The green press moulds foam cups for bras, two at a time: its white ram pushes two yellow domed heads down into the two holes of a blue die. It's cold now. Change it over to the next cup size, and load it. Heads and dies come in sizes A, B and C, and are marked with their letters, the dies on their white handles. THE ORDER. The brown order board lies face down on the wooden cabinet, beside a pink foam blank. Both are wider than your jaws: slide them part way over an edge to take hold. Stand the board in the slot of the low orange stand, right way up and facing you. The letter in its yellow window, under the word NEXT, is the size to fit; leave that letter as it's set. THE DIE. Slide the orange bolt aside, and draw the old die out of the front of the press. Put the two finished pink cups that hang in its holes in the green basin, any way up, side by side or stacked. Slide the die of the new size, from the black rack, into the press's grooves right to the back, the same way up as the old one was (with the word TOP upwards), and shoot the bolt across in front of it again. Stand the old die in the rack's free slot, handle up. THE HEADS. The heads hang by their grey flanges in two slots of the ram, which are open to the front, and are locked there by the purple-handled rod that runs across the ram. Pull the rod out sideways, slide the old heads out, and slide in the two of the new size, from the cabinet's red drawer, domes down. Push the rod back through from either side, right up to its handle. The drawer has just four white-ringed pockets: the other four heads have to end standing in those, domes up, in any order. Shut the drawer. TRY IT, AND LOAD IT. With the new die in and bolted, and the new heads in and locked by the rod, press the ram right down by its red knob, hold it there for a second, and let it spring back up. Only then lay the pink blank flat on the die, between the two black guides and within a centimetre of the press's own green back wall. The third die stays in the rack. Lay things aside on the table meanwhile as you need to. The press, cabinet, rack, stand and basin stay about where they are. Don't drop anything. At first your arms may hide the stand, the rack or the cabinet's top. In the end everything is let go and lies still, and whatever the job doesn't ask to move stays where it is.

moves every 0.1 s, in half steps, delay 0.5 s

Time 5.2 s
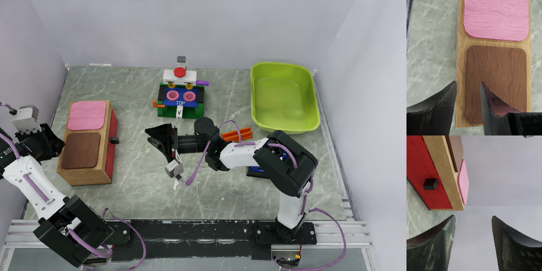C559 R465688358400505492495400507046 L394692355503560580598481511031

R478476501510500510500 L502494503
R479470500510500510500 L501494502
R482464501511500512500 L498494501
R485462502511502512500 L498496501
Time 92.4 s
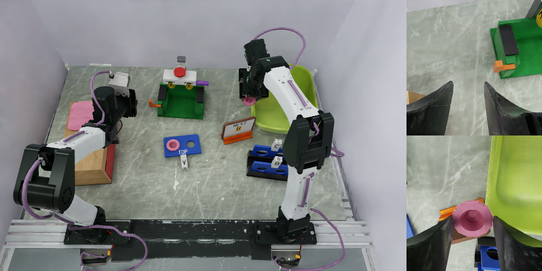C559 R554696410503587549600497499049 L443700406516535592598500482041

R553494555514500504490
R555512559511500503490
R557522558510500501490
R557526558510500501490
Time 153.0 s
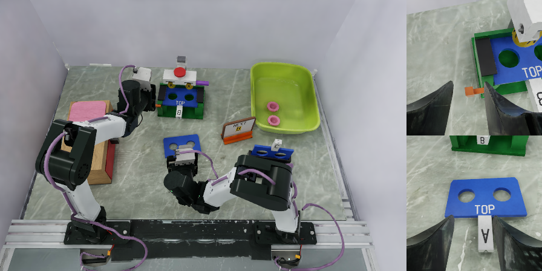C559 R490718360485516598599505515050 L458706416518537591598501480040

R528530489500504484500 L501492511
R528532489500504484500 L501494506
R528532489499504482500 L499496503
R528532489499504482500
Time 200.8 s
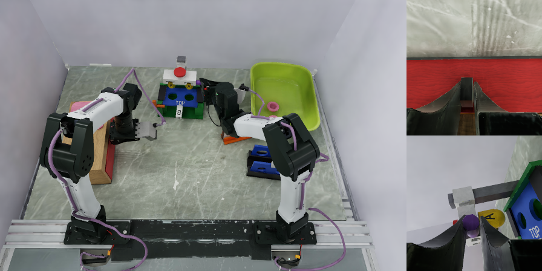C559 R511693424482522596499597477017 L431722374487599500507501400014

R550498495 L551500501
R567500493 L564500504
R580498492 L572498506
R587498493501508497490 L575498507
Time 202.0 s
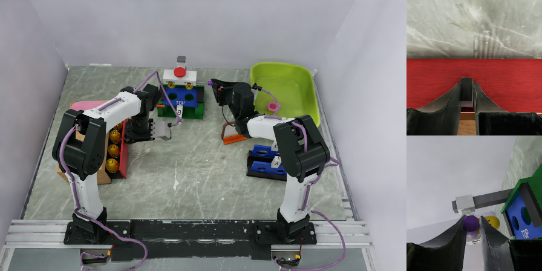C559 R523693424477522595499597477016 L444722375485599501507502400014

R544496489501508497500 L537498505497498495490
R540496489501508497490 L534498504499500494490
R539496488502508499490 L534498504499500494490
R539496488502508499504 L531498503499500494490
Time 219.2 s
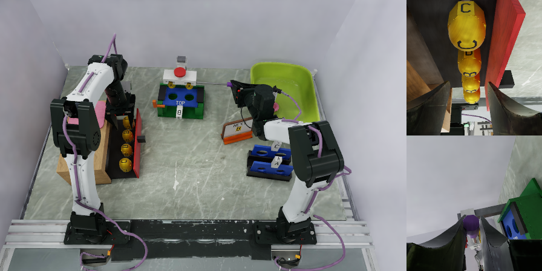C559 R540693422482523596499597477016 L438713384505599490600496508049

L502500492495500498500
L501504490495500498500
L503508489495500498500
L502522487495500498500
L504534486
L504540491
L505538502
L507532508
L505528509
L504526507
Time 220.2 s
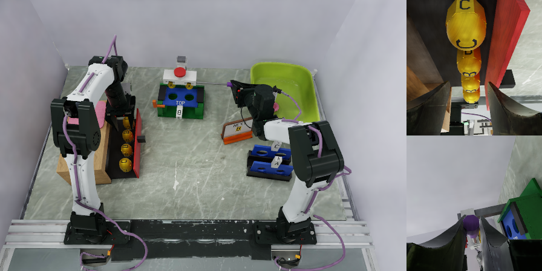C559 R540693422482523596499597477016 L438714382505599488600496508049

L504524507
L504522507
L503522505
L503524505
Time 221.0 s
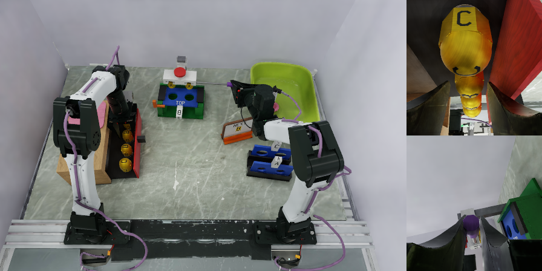C559 R540693422482523596499597477016 L438722381505599487600496508049

L504508503
L504508503
L504510503
L504508503
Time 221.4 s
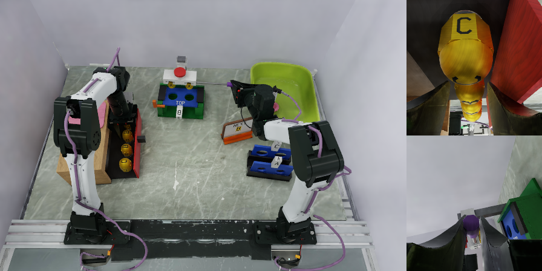C559 R540693422482523596499597477016 L438724381505599487600496508049

L504510503
L504510503
L504510503
L504508503
L504508503
L504506503500500500460
L504504503500500500460
L503490501500500500463
L501478502500500500466
L502454499500500500466
L501432502503500501466
L503406501507500501490
L502388495510500501490
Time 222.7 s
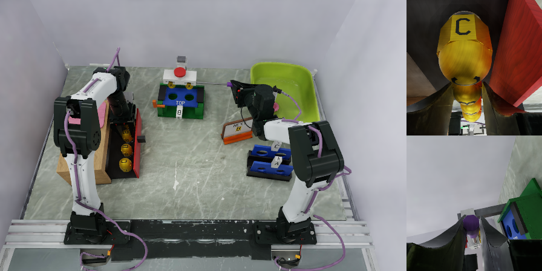C559 R540693422482523596499597477016 L438724381506599488600495508035

L505372488514500501490
L507356484522498502490
L529360486531498503490
L550374484534496504490
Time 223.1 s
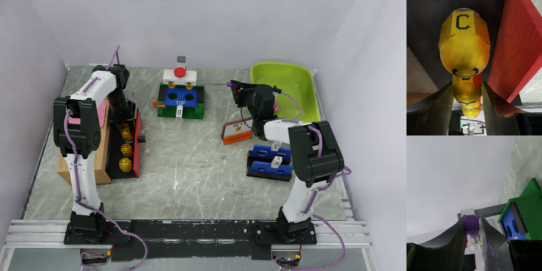C559 R540693422482523596499597477016 L438721382506599488600495508035

L576408485537498505490
L589436487539496504490
L582458491537494505490
L579470498542494502490
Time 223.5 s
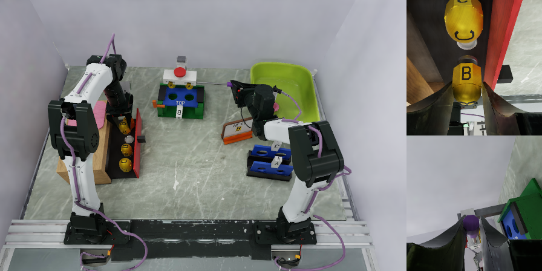C559 R540693422482523596499597477016 L438709382506600493600494508035

L581474505550496500490
L565474510547496499490
L569470510555502497490
L573470512562504493490
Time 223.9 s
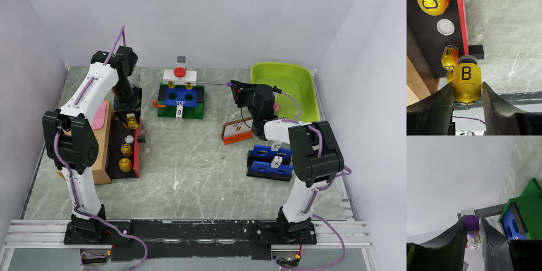C559 R540693422482523596499597477016 L450698378506600506600494503035

L578476505567508493490
L588472506570512491490
L595466514576512488490
L596464520576512485490
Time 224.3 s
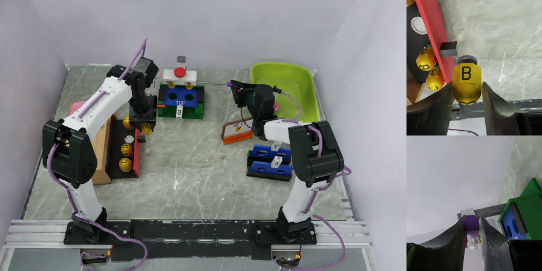C559 R540693422482523596499597477016 L462699373505598519600496499035

L594462521576510485490
L597456522577510482490
L591454525575506479490
L584452524572506476490
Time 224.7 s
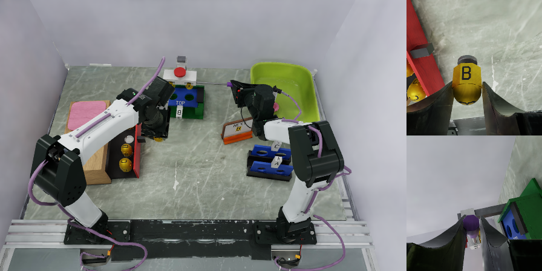C559 R540693422482523596499597477016 L473702367508592538599497487035

L563454531566500475490
L550454536562496475490
L533456539556494473490
L529456539553492473490
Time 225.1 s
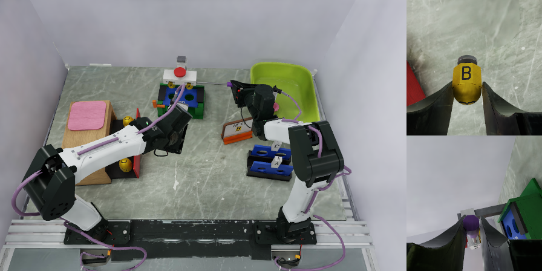C559 R540693422482523596499597477016 L487707361516579560596502471035

L525460537549492473490
L524460535548492471490
L526462534545492470490
L524468530545492473490
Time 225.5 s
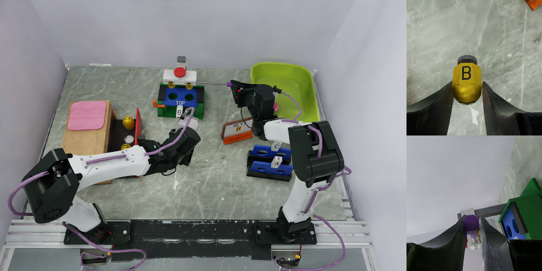C559 R540693422482523596499597477016 L492712360521567571594505467035

L524474530543492474490
L524478528543492474490
L522476527542492472490
L521472525544492471490
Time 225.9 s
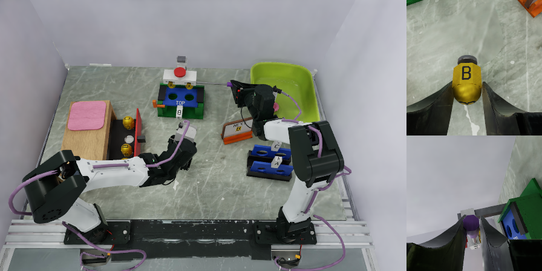C559 R540693422482523596499597477016 L492717361525555580594506467035

L523468524543492470490
L523466524543492470490
L523466524538492470490
L522466522534492470490
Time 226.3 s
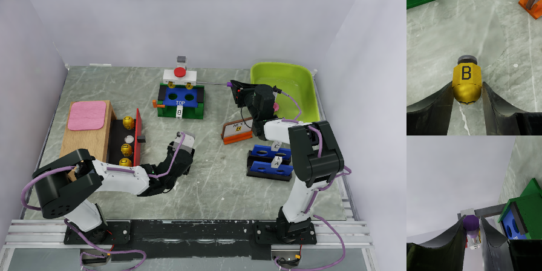C559 R540693422482523596499597477016 L492722361526546585594507467035

L521466521529492470490
L517472518522492474490
L514476513518492479490
L510482510514494483490
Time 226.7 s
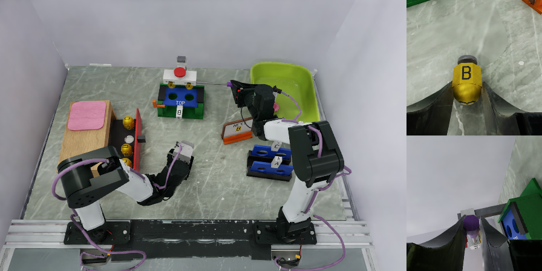C559 R540693422482523596499597477016 L492729361528537589594508467035

L508488507511496487490
L506492506509496491490
L505498504508496493490
L504502503506496494490
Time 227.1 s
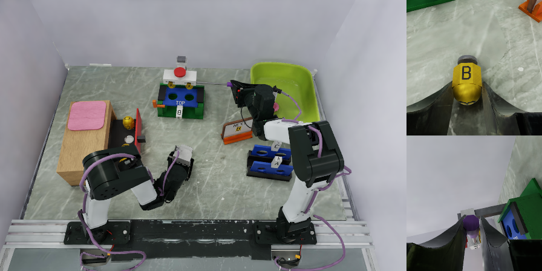C559 R540693422482523596499597477016 L494731363529527592595505468035

L503506501505498497490
L503506501
L502506499
L502506499
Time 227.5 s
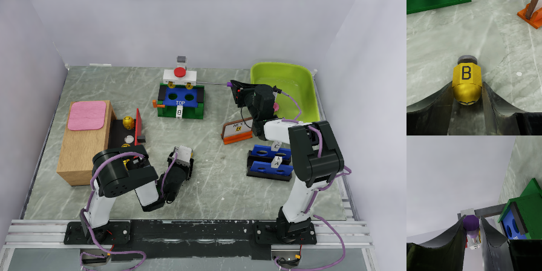C559 R540693422482523596499597477016 L495731364529523593595502469035

L502506499
L500506500
L500506500
L502506499
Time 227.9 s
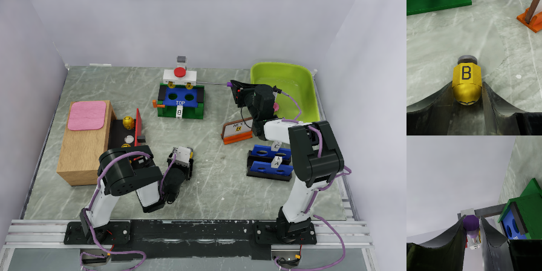C559 R540693422482523596499597477016 L495731364529520594595499470035

L501506497
L501506497
L502506499
L502506499
L501506497
L502506499
L501502497499498503521
L501498497499498503521
L499480494499498503520
L500454491
L499426487
L498404488504498495500
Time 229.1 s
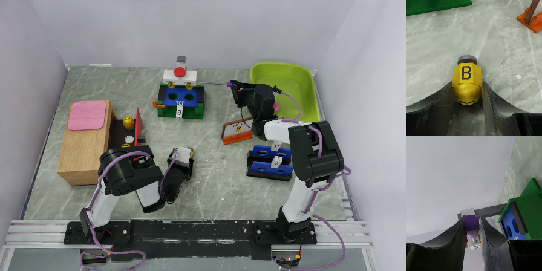C559 R540693422482523596499597477016 L495731364529520594595500470035

L489402509508494493500
L475416530510488497500
L464442554512484500500
L461452574514482501500
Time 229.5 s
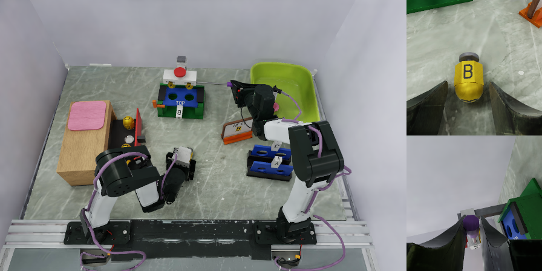C559 R540693422482523596499597477016 L494731363529522593595502470055

L470446585519484497500
L483438589523488492500
L491432592525490488500
L492432593527492487500
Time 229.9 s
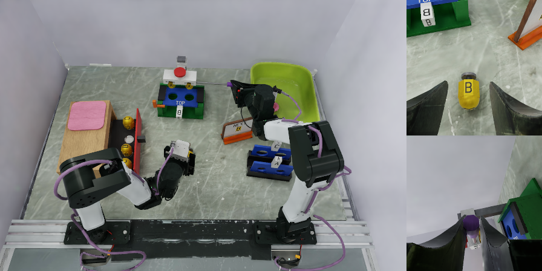C559 R540693422482523596499597477016 L494717364529518594596500470055

L499434572524494486500
L500432573526496485500
L499430576529494486500
L491426592531492485500
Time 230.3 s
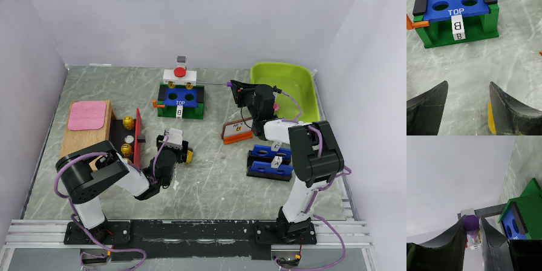C559 R540693422482523596499597477016 L485716376518516597598505481055

L493432575527492487500
L495432574527494487500
L497434573527496487500
L496438580525496488500
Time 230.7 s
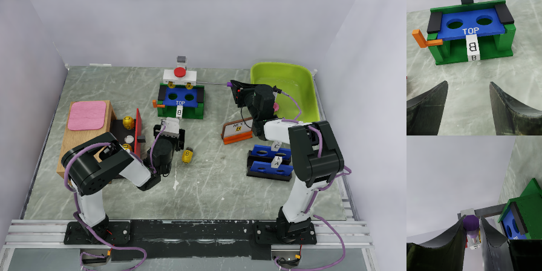C559 R540693422482523596499597477016 L481712387513509599599505486055

L496444575524496489500
L505448563521498488500
L513452552519502489500
L513456543517502490500
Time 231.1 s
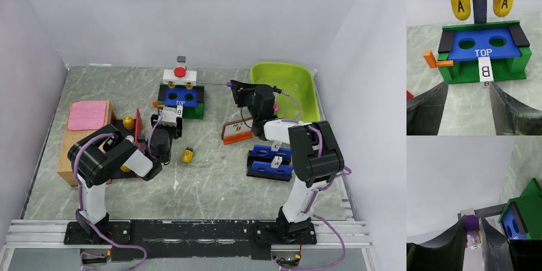C559 R540693422482523596499597477016 L479709397508503600600505492055

L510458538516502491500
L508460535514502492500
L509462534514502492500
L510464531514500492500
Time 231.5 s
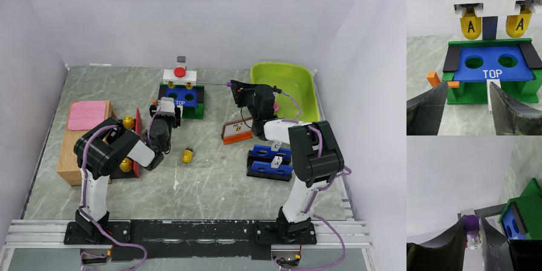C559 R540693422482523596499597477016 L477708407505498600600504495055

L511468528512500493500
L509468525512502493500
L508466523512502493500
L507464521512500493500
